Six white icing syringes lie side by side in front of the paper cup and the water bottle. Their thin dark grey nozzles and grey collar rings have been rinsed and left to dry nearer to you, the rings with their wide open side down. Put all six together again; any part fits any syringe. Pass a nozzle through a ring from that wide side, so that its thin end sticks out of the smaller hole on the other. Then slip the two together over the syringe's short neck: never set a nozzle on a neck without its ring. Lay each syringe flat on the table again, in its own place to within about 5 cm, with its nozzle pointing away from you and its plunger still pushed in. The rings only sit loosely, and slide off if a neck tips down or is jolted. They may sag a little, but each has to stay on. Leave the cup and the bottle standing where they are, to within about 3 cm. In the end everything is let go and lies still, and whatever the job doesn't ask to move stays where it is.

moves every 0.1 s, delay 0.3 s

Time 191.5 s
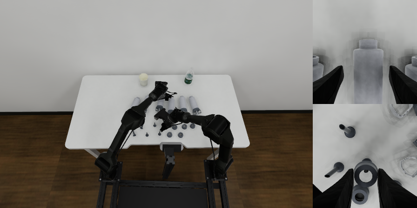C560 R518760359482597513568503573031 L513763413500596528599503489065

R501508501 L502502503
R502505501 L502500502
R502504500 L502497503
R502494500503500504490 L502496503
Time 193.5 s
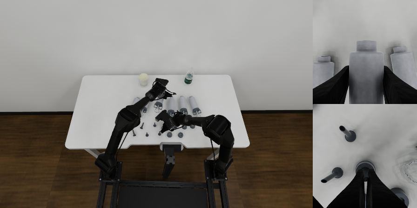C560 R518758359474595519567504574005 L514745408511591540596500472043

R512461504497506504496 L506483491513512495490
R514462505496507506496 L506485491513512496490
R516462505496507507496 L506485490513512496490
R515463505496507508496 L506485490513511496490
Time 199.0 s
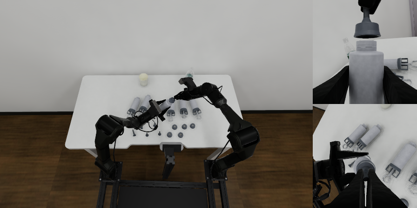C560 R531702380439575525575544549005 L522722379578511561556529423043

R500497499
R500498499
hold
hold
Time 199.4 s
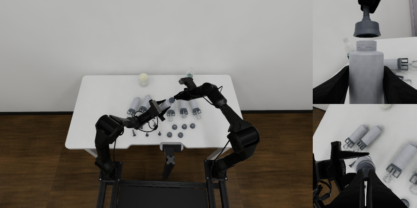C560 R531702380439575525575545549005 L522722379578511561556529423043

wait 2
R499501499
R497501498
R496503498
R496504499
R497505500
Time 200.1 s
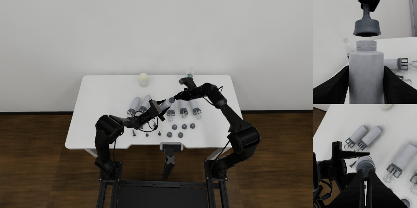C560 R531702379439575525575545549005 L522722379578511561556529423043

R497505501
R497506501
R496506500
R496507500
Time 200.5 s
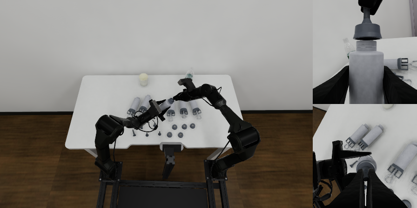C560 R530703379439575526575544550005 L522722379578511561556529423043

R496508500
R496509501
R496509501
R497508501
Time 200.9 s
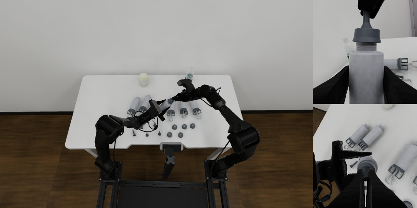C560 R529704378438574526575544550005 L522722379578511561556529423043

R498507501
R499506501
R499506501
R499506501
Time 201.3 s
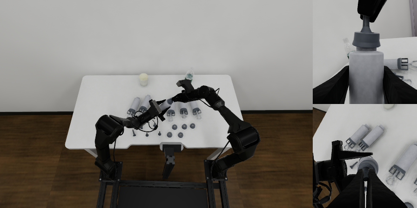C560 R528704378438574527575544550005 L522722379578511561556529423043

R499505501
R500503501
hold
hold
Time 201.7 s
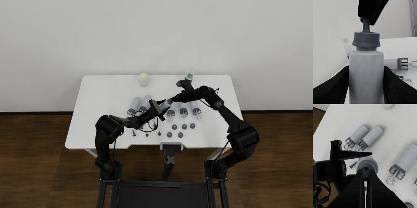C560 R528706379438574526575544550005 L522722379578511561556529423043

hold
R501500502
R503500505
R503500506
R503499506
R503499504
R503499503
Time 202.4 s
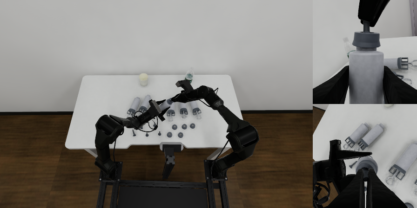C560 R528706379438574526574544550005 L521722379578511562557529423043

R501498499
R500498496
R500498496
R500498496
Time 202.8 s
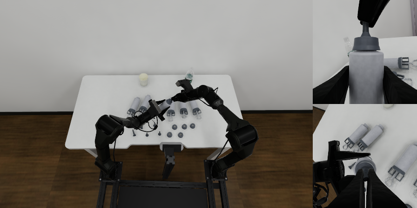C560 R528706380438574526574544550005 L521722379578511562557529423043

R500498496
R500498496
R500499496
R500498496
R500498496
R500499496
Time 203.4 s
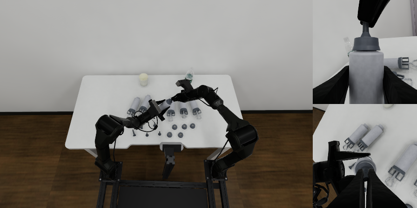C560 R528706380438574526575545549005 L521722379578511562557529423043

R501499498
hold
hold
hold
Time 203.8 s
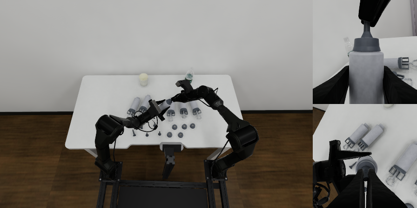C560 R528706379438574526575545549005 L521722379578511562557529423043

R501499499500500500526
R501499499500500500526
R506497494499500500518
R511495490
R517498482499500498516
R522502477500501496516
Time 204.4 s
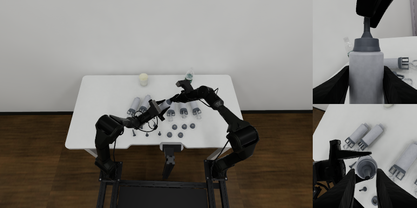C560 R528706378438575526575545550029 L521722379578511562557529423043

R521516476500501492509 L499501506496498502490
R518528478500502490500 L498502512492496504490
R514537482500501488500 L497505518485493506490
R511538485502501488500 L495508522481491507490
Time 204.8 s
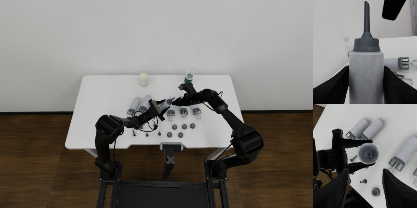C560 R533706370441577524576542550045 L521722380578511562557529423043

R509538486502500488500 L493511524479489508490
R509537486503499488500 L493513524478488508490
R509537487503498488500 L492515523478487508490
R509538487502497488500 L492515522478486507490
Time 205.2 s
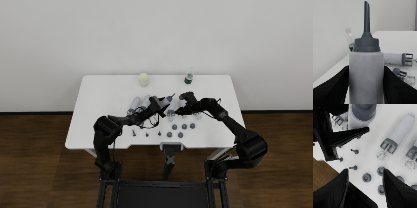C560 R538719362453585523581532550045 L521723386572527565561521424043

R508538487502496489500 L493517521479485507490
R507539487501495489500 L493520520478485507490
R507542487500494489500 L493525519478484508490
R507543487500494488500 L492527518478484508490
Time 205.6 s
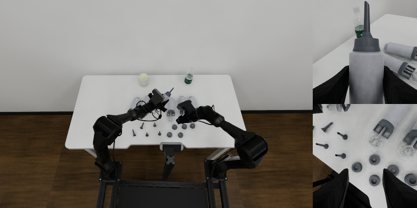C560 R541731356464591522582520553045 L519725394560545567571510430043

R507542488500494489500 L493527517480484508490
R506540488499494489500 L493527516480483508490
R504532491499494492500 L492527516482482508490
R503525494499495494500 L491528516482482509490
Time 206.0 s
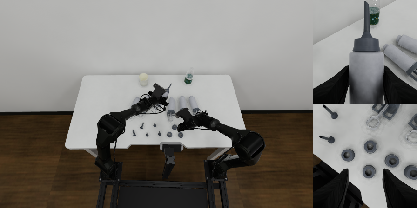C560 R544744350475595518580510559045 L518730401545562564582500442043

R501515498500498497500 L491529516482481508490
R500509500 L491528515484482508490
R499505501 L492522508488486506490
R499504502 L493520505490488505490
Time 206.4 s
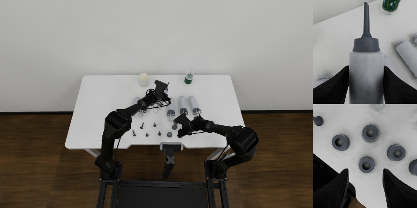C560 R545752347482597516577504564045 L517737407528576559591498459043

R499504502 L494518505491489505490
R499504502 L494516506491489504490
R499503501 L494515504492490504490
L494513501494492503490
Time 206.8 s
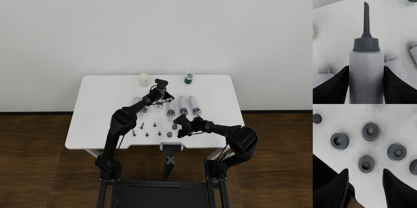C560 R545753347482597516577504564045 L516742411517582554596499472043

L494513501494493503490
L495513501494493503490
L495513502494493503490
L494512501495493503490
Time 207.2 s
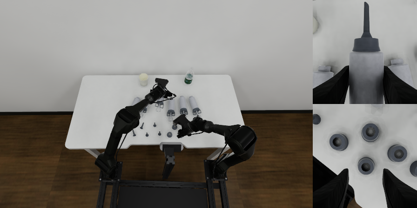C560 R545754347482597516577504564045 L515745413511585551598499480043

L494510499496495503490
L495508498496496502490
L495506497497498502490
L495505497497498502490
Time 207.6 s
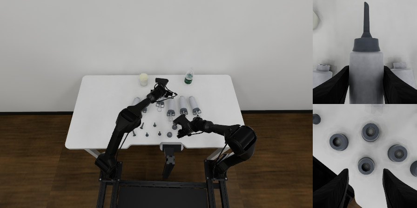C560 R545754347482597516577504564045 L515747415507587549599500486043

L495505497498498502490
L495505497498498502490
L496505498
L497504498
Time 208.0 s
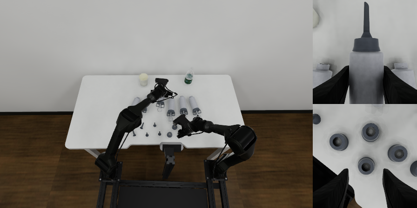C560 R545754347482597516577504564045 L515748415506587548599500487043

L498503499
hold
hold
hold
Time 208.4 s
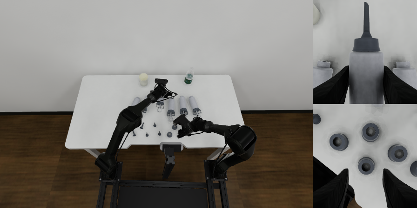C560 R545754347482597516577504564045 L514749414505588547599501489043

hold
R500512500 L500511500496501501490
R500523499 L500523500492501502490
R500529499 L500534500488501502490
R500529500 L499539499486500501490
R499522501 L499532499489500500490
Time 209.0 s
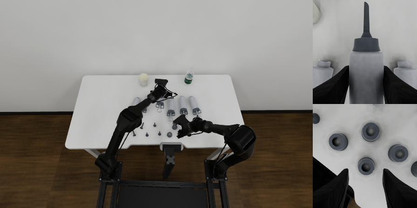C560 R545757347482597516577504564045 L514751414503589545599502488043

R499516502 L498522500492500500490
R499508502 L499513501494500500490
R500504502 L500508502496500499490
L501504501497500499490
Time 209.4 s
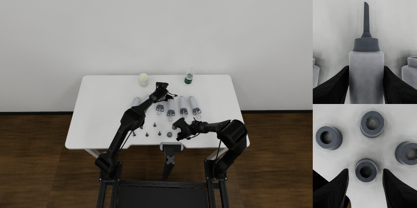C560 R545765346483597516577504564045 L514764413501595532599503488043

L501502501
hold
hold
R500501500500499500496
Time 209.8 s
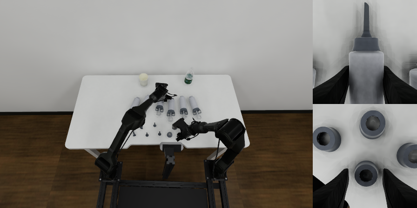C560 R545766347482597516577504564045 L513766414500595530599503488043

hold
R500501500500500500476
R500500500500500500478 L500501500
R500485500500500500488 L500501500500500499520
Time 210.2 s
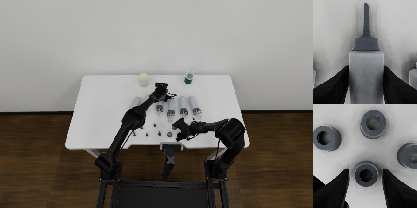C560 R545766347482597516576503565042 L514766414501596530599503488043

R500471500500500500489 L500501500500500500520
R491458500499498500489 L500485500501500500514
R480452501499495500489 L499468500
R468465501499492500490 L490460499501502500500
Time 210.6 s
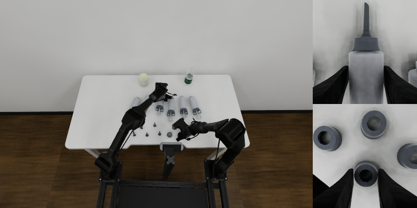C560 R545764347482597516576503565032 L514766414502596529599502488060

R460479500500490500490 L481455499502505499500
R457490499500489499490 L475458499502506499500
R458495499499490499490 L466474498501507499500
R462496499499491499490 L464487499502507499500
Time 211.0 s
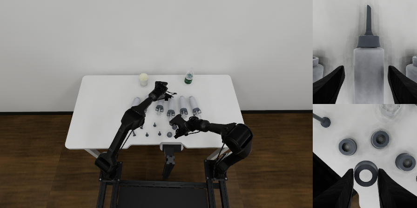C560 R537752347480597514571504571032 L512757413501596528599503485061

R467496500500493499490 L467494498502507498500
R472497499500494499490 L473496500503506498500
R480497500500496500490 L482494501503505498500
R485497500500497500490 L487494501503504498500
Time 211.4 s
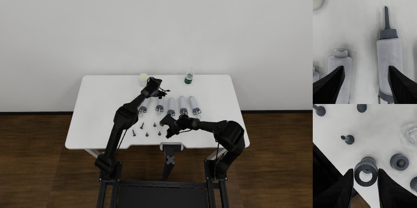C560 R524752347479597512563504577031 L499752411503596527598503479061

R487497500500497499490 L490495501503503498500
R487496500 L491495501503502498500
R489496500500498500490 L492496501503502498500
R491497500 L492495501503501499500
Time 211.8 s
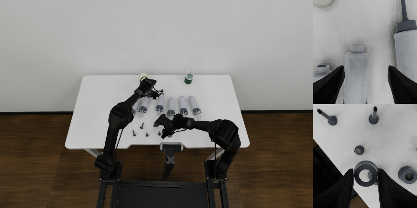C560 R518752347479597511560504580031 L493753411505596527597502475061

R491497500500498500490 L493495502503501499500
R490497500 L493495502503501499500
R491496500 L494495502503502499500
R494496500 L496495502503501498500
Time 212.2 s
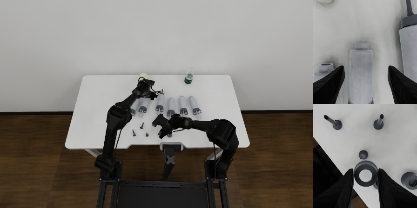C560 R515752347478597511559504581031 L490753410506596527596501473061

R497497499 L499494502503501498500
R498497499 L501493502503500498500
R498497499 L502493502503500499500
R498497499 L502493502
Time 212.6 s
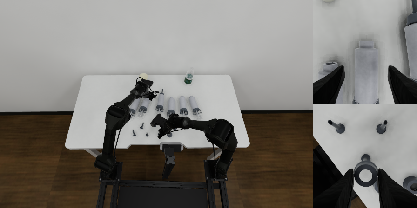C560 R513752347478597510558504581031 L488754410507596527596501472061

R499497500 L501494502
L501495502
L500497502
hold
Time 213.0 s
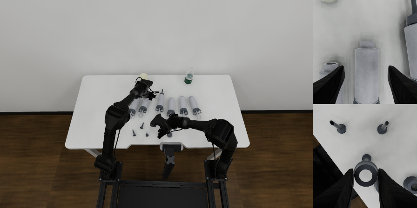C560 R513751347478597510558504582031 L488753410507596528596501472061

hold
hold
R495511503501499500490 L500512501500501500500
R490522506 L500524502
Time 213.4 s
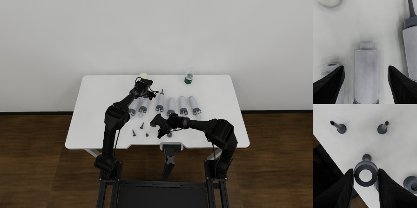C560 R513751347479597510558504581031 L488752411508595529596501472061

R491534506 L500532501
R493540505 L500537500
R496532503 L499533499
R500525501 L499526499
R501514501 L499517499
